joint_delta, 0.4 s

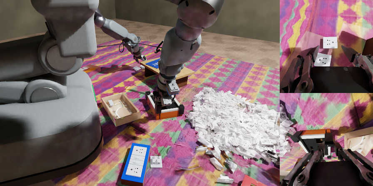R joints 8 56 -96 91 -127 23 9, 356 -54 99, 3 37 -93, -100 8 0, 28. L joints 41 -43 9 -47 -88 15 -24, 507 631 55, 44 38 -81, 65 -76 0, 73. Camera -5 -793 663, 28 81 -51, 95 -32 0

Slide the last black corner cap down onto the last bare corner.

R483509498479495487495472 L500500500500500500500501
